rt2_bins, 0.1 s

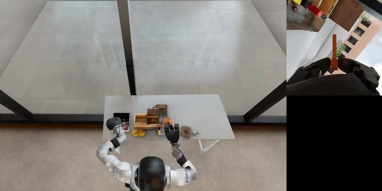R 323 -119 210, 96 5 -29, 21 57 80, 10, tips -18 91 121, -16 109 113, -53 60 56. L 324 269 86, -7 31 -95, 97 24 1, 19, tips 2 69 127, 1 95 130, 42 40 59. Camera -97 22 1204, 53 4 -85, 5 -100 -1

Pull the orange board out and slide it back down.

0 132 146 131 101 128 135 255 128 128 128 128 128 128 128 128 128 128 128 128 128 128 128 162 128 127 128 128 129 128 128 128 128
